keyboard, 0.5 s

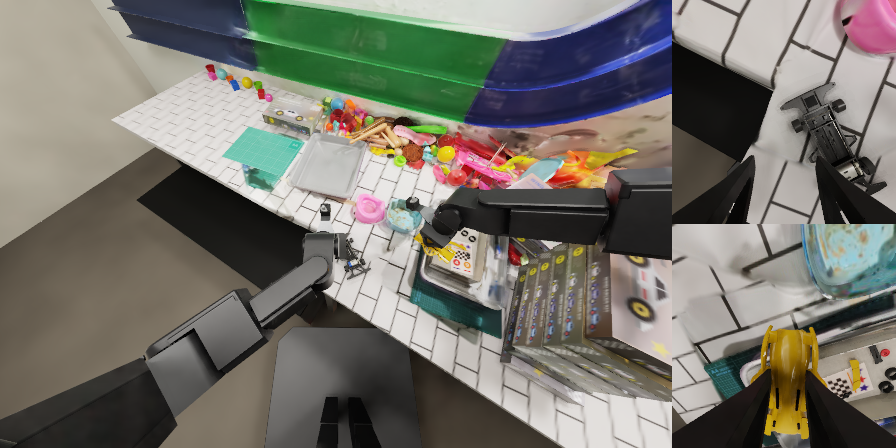R 260 534 257, 2 100 3, 71 -4 70, 27. L -23 565 255, 6 90 43, 100 -5 -3, 47. Base. Camera 645, 0 87 50, 100 0 0

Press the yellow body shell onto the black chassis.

R> a135 r2 w15 e12 j1 x27 L> a77 r22 s15 i13 e31 l5 B 0 0 0.1
